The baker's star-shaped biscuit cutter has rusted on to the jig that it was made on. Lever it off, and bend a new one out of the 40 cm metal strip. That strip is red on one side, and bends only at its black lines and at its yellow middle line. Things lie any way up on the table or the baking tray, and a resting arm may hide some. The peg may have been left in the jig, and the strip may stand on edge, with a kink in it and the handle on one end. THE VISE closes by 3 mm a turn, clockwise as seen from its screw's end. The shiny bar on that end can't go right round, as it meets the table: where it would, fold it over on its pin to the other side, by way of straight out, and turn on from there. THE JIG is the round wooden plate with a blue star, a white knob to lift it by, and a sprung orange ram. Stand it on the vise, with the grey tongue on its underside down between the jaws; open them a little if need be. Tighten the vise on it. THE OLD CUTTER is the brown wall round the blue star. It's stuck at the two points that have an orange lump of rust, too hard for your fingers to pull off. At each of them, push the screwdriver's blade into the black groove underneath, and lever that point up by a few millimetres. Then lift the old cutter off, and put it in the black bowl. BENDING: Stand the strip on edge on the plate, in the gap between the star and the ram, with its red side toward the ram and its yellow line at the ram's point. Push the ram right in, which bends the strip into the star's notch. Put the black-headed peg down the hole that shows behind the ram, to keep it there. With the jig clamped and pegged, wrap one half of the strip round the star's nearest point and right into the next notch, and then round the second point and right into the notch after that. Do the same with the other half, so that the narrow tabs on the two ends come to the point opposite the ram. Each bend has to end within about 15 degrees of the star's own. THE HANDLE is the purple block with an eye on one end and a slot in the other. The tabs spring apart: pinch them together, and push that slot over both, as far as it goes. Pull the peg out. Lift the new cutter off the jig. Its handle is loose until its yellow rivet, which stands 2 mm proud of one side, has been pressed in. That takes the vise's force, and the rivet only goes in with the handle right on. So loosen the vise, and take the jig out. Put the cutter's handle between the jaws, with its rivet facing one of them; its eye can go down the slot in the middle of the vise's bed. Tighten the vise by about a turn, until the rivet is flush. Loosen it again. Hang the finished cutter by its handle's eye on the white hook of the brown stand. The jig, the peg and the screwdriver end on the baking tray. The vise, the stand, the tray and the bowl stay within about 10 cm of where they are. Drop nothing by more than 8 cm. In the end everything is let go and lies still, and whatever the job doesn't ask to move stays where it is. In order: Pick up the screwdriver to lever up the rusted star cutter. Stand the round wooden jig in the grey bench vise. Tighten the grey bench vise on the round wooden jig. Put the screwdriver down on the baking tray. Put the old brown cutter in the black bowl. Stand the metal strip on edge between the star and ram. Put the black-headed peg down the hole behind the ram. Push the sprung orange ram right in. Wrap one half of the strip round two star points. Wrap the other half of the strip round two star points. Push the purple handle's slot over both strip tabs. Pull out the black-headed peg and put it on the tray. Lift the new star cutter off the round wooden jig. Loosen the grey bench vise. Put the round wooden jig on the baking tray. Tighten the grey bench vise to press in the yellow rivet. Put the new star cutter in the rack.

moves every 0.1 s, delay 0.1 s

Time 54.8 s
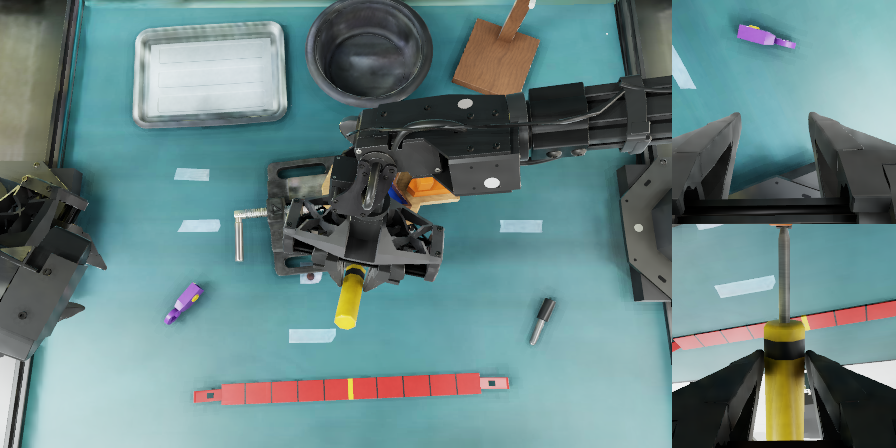C576 R502636268491592463597500478022 L435626268524596488458499409040

R500504502
R500505502
R501505501
R500503501
R500504501
R500504502
R499512494515500495490
R497520487530500493490
R497527482538498491490
R497527482538497492490
